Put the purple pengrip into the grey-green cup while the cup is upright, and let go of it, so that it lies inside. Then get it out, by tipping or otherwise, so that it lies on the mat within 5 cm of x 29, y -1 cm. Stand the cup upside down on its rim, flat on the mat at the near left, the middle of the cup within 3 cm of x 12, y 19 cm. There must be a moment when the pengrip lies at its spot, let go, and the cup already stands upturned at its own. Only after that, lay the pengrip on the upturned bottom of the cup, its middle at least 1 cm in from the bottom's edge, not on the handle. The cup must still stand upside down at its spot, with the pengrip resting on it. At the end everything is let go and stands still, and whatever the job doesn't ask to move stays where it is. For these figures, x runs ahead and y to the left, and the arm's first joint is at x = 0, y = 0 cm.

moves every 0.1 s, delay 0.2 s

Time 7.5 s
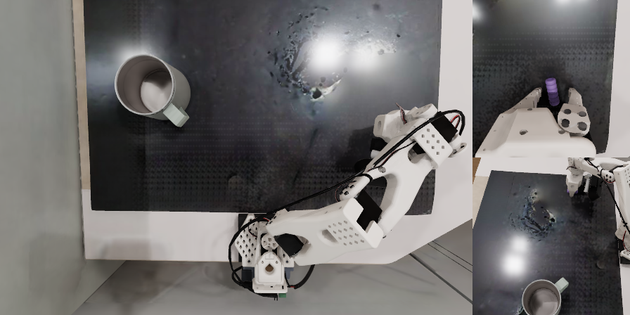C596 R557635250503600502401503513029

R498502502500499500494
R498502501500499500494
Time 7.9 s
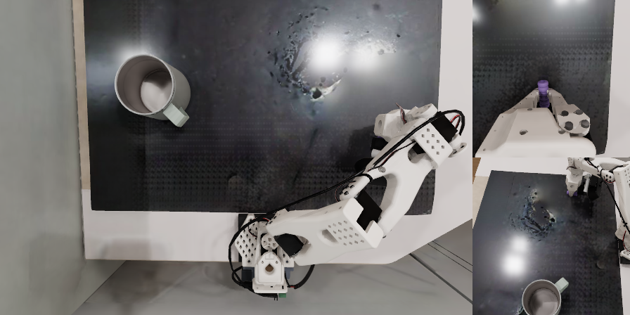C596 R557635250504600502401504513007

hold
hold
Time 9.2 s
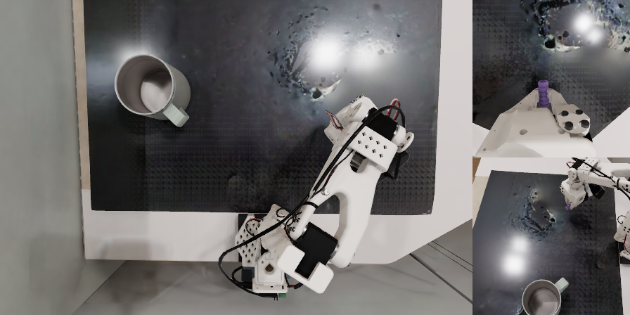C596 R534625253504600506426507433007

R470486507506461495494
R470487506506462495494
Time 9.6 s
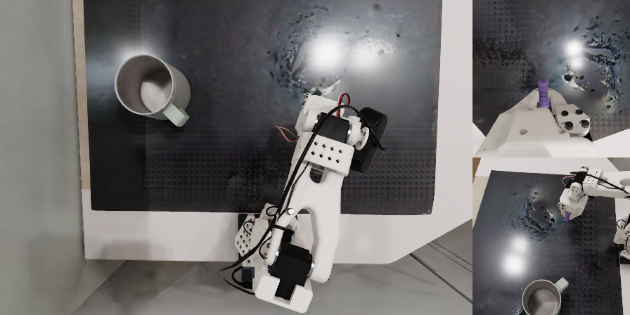C596 R521622256504599513476514404007

R470487507506461495494
R470487507506462496494
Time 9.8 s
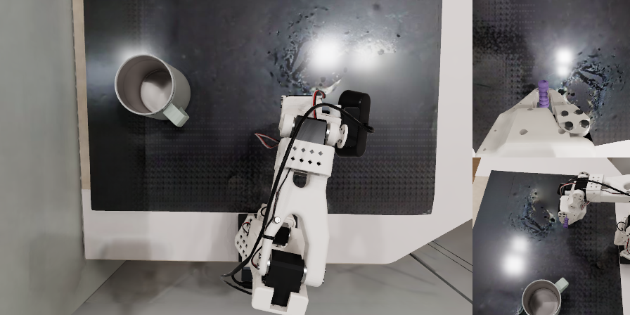C596 R513619257503598518512518402007

R469488506506462496494
R468489506506462496495
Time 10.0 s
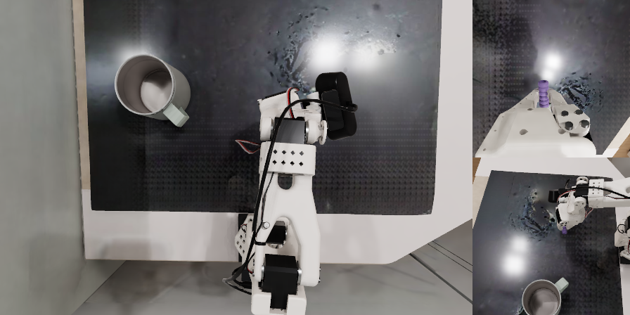C596 R508619258501598519533518407007

R467488506507461496495
R467487506507461496495
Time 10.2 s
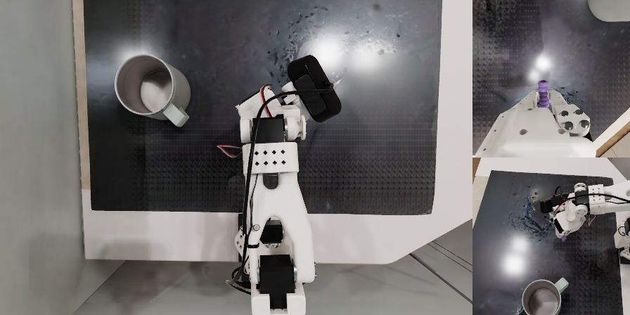C596 R502618259498598522558519421007

R467488505506462495495
R466489505506462495495
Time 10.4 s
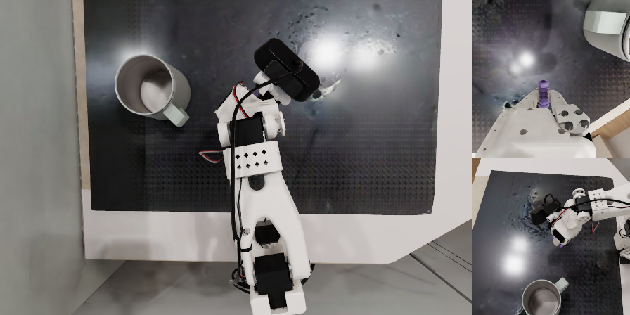C596 R493615260493596527583520449006

R465489506507462495495
R464489506507463495495
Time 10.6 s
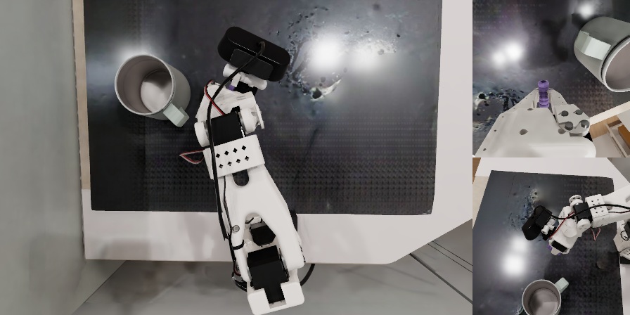C596 R488614261491596528593518468006

R464489505507463495495
R463489505508463495495
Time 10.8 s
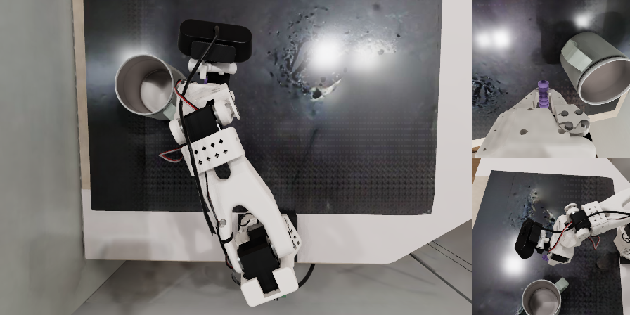C596 R480612263486595529599515496006

R462489506509463495495
R462490505509463494495
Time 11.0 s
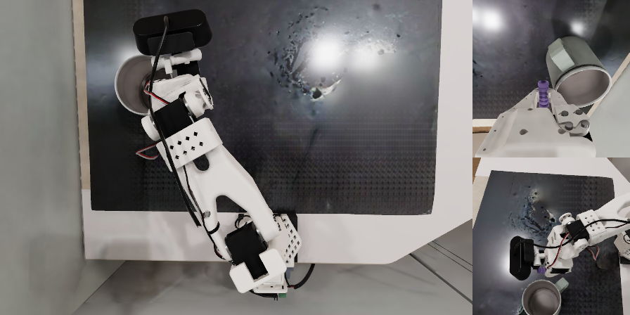C596 R472610264482594530596510525006

R478494503505479497495
R494498501502495499495
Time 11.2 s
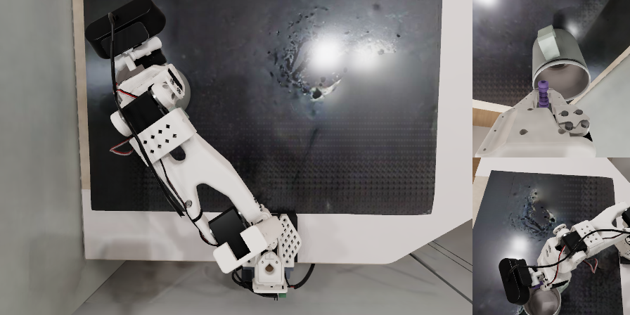C596 R464608265478593531586504551006

R502497501
R502494502
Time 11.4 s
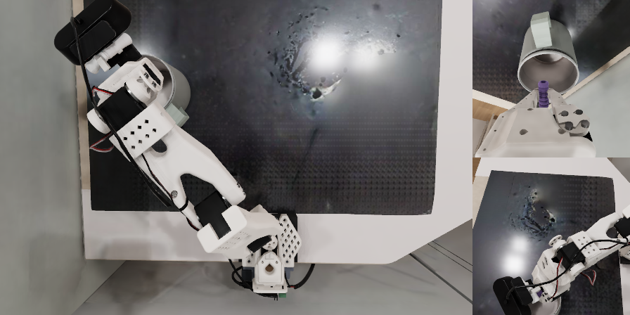C596 R460608265476593530580501561006

R502494502
R502494502
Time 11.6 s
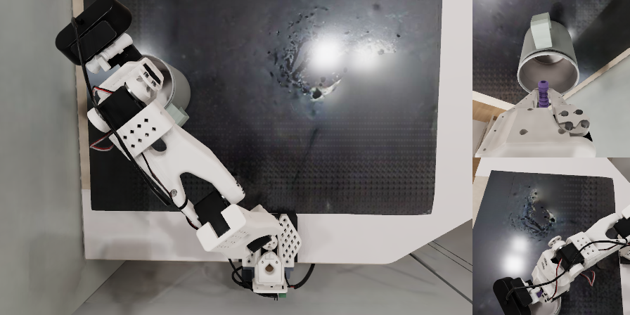C596 R460608265477593529579501561006

R502496501
R502497501
hold
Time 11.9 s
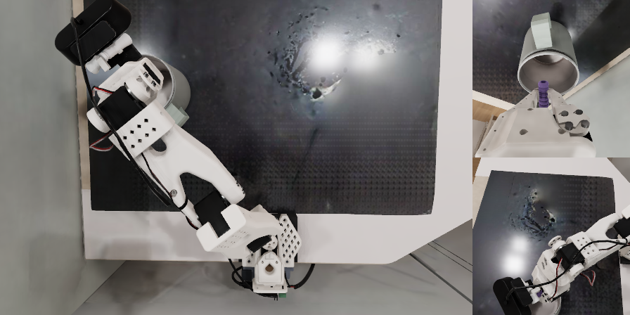C596 R460608265477593529579501561006

hold
hold
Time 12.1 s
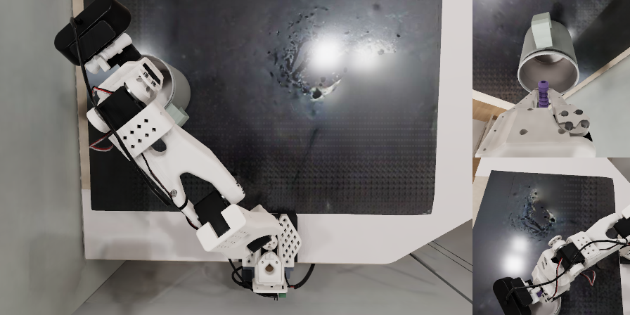C596 R460608265477593529579501561006

hold
R499509501500500500495
R498520501499500499495
R499527500
R499527501
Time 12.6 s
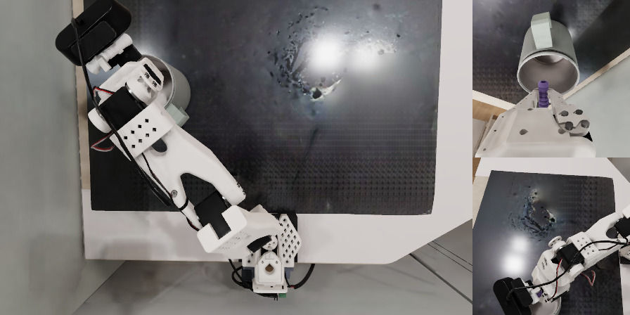C596 R460610266477593529579501561006

R499524501
R498523502
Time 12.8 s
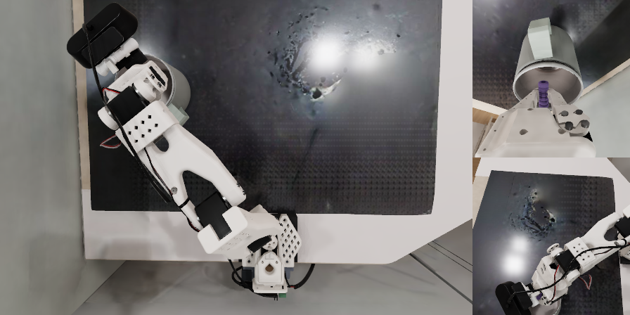C596 R460615266477593529579501561006

R499515501
R501507499
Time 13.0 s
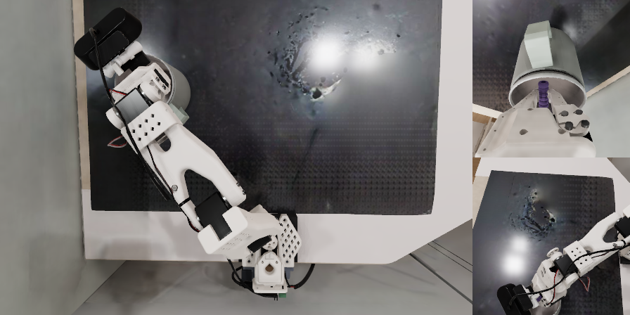C596 R459619266476592530579501561006

R501504499499500499517
R500503500499500499517
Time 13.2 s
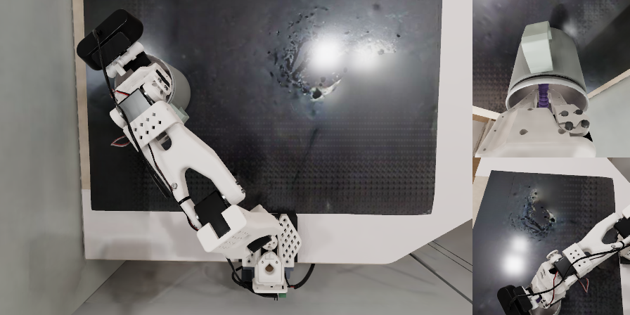C596 R459621267476592530579501561006

R500502501500500500513
R500503500
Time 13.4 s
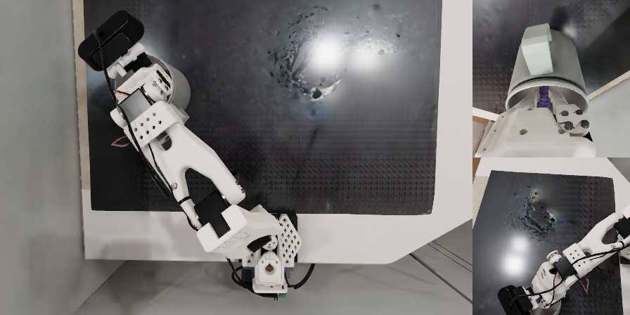C596 R459621266476593530579501561014

hold
hold
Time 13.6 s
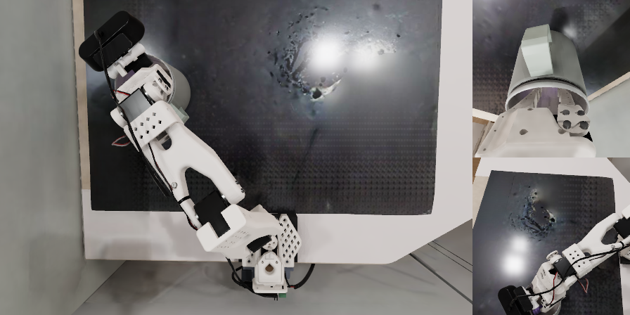C596 R459621266477593529579501561021

hold
hold
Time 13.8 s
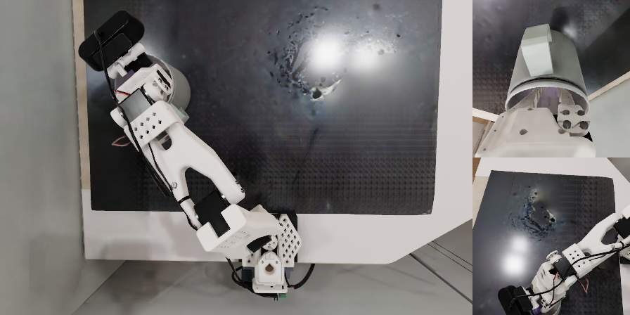C596 R459621266476593530579501561021

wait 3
R502478500
R505456499501501501500
R503457495498513505500
R501467491494524508500
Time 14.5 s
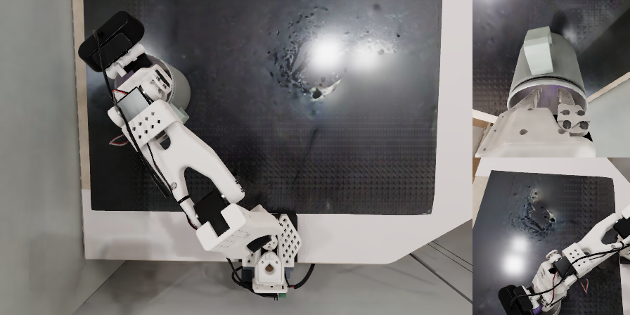C596 R460618265478594527579500561021

R502482488491529508500
R502489489490532509500
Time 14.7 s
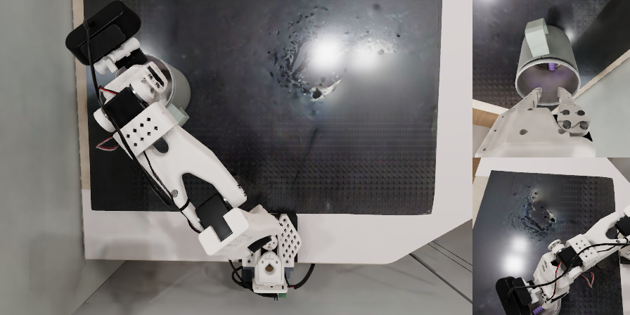C596 R461609264479594527589507546021

R501493489490533508500
R502497489489533507500
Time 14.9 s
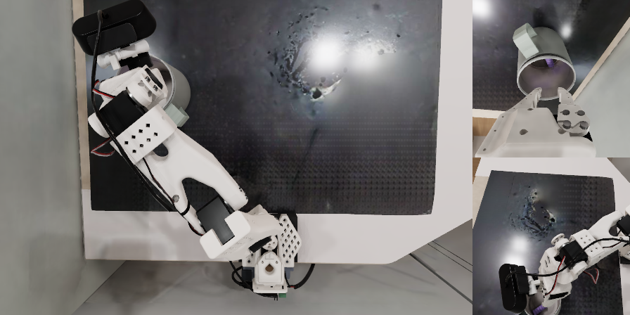C596 R461607264478593528595514528021

R502499491489533506500
R501500493490533506500
